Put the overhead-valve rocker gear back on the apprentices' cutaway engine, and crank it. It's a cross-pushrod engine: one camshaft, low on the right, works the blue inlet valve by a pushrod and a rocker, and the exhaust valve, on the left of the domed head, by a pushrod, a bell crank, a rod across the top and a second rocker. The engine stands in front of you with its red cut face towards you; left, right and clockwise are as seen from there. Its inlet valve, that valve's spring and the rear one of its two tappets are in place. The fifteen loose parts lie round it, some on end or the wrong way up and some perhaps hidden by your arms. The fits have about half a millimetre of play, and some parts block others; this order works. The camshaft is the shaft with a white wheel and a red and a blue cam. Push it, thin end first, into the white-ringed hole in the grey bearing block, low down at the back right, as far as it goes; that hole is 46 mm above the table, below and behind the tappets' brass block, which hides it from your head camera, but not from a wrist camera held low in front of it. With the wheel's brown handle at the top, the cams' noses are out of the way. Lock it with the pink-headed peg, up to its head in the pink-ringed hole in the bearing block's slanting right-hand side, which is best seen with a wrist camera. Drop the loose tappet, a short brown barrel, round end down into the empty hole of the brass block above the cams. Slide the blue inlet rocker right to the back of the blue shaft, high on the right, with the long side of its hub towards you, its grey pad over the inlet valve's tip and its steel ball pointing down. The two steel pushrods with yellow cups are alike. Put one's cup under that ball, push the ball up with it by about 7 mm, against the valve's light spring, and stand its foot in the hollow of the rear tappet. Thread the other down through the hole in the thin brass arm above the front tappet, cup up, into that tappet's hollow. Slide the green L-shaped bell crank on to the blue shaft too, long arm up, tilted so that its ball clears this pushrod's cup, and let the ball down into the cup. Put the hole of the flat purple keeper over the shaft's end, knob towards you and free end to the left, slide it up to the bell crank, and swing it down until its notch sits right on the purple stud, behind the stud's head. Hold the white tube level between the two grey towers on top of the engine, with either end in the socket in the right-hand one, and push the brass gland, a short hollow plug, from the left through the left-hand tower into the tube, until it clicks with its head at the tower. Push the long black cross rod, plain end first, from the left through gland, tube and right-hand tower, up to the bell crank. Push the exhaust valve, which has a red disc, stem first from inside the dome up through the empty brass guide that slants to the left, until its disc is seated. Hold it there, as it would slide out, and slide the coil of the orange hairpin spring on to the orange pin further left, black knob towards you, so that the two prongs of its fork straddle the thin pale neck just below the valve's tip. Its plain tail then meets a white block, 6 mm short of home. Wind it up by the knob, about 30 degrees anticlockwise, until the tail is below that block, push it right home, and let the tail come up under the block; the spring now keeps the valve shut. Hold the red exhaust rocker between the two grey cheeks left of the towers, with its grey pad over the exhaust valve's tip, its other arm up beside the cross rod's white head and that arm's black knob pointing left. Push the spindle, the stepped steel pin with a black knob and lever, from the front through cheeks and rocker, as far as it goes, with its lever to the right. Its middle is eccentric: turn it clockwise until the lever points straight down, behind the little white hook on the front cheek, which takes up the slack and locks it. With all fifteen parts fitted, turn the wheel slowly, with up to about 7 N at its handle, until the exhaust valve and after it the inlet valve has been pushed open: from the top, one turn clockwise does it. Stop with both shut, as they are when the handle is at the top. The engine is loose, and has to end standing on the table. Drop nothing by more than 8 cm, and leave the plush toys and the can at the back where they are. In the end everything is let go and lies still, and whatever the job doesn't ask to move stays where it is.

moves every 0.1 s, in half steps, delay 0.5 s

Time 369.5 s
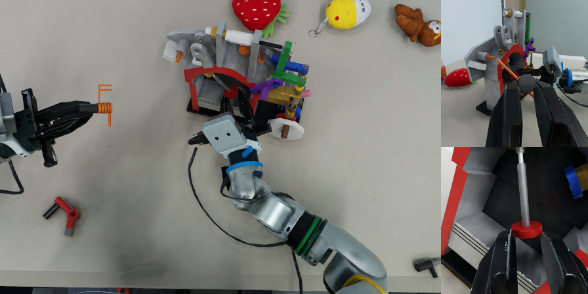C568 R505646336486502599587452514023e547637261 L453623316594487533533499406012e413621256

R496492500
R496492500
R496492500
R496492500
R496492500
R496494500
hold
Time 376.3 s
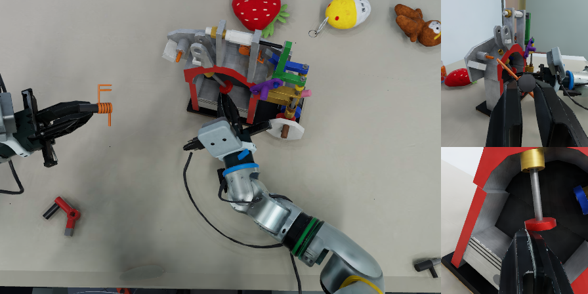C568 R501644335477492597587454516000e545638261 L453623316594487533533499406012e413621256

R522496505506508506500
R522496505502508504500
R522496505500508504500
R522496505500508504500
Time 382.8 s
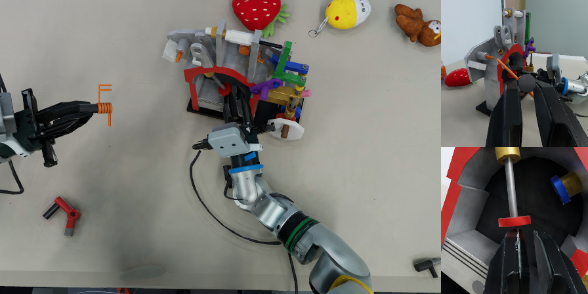C568 R506644337483478596589456505012e542640261 L453623316594487533533499406012e413621256

R494496498
R496496498
R498496500
R498496500
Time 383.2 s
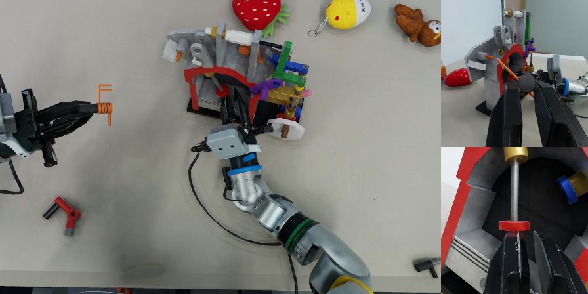C568 R504644337481479596589456508012e542640261 L453623316594487533533499406012e413621256

R500494500
R502494500
R504492500
R504490502
R506490502
R508490502
R508490504
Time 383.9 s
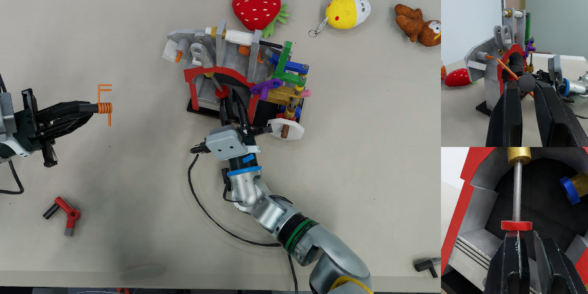C568 R504645336480479596589456509012e542640260 L453623316594487533533499406012e413621256

R508492504
R508492504
R510490501
R508492502
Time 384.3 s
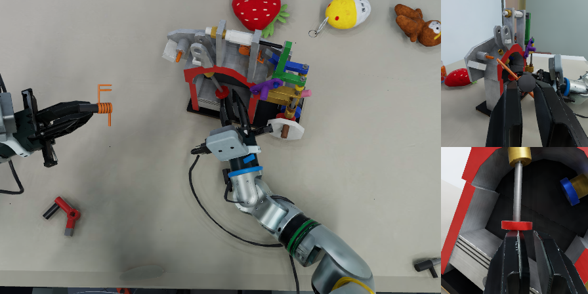C568 R504644336479479595589455510012e543640260 L453623316594487533533499406012e413621256

R504494502
R504496504
R504496504
R504496502
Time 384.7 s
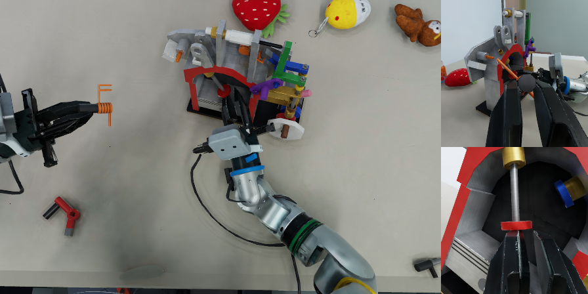C568 R505643336479479595589455510012e544639260 L453623316594487533533499406012e413621256

R504496502
R504504502
R506510502
R506510502
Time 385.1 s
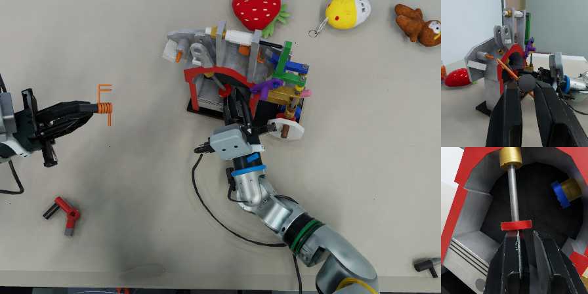C568 R505643336479479595589455510012e544639260 L453623316594487533533499406012e413621256

R506508502
R504506502
R504504500
R502504500
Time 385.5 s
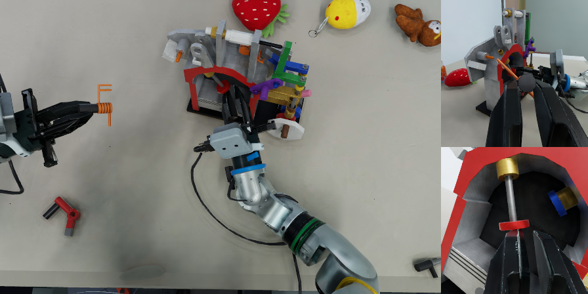C568 R505641336478476595590457510012e544639260 L453623316594487533533499406012e413621256

hold
hold
hold
hold
